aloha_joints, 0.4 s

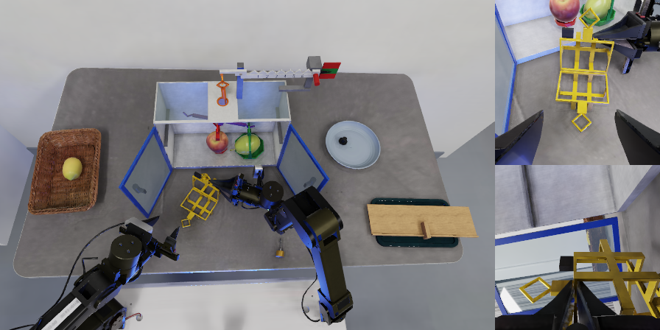R joints 28 127 46 84 -41 101, 363 27 98, 34 94 2, -18 8 -98, 3. L joints -39 38 25 -19 -8 -8, 221 152 154, 72 -42 -56, -46 -88 7, 62. Camera 7 -18 1002, 42 -6 -91, -3 -100 5
[-0.683, 0.666, 0.439, -0.336, -0.142, -0.147, 0.73, 0.491, 2.224, 0.810, 1.463, -0.713, 1.755, 0.03]

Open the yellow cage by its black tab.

[0.207, 0.669, 0.587, -0.778, 0.455, 0.394, 0.84, 0.489, 2.229, 0.811, 1.460, -0.724, 1.763, 0.23]
